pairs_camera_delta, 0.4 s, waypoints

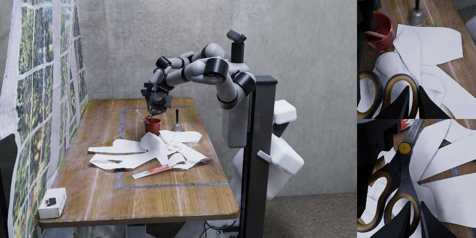R -139 -50 1872, -8 95 -31, -99 -4 11, 12. L -71 -43 1859, 14 49 86, 98 7 -20, 10. Camera 803, 0 -94 -34

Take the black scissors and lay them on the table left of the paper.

R: position x=+2 y=+1 z=-2 rotation rx=-0.2 ry=+0.0 rz=-0.2 grip=+15 | L: position x=-1 y=+0 z=+0 rotation rx=+0.0 ry=-0.2 rz=+0.0 grip=-10
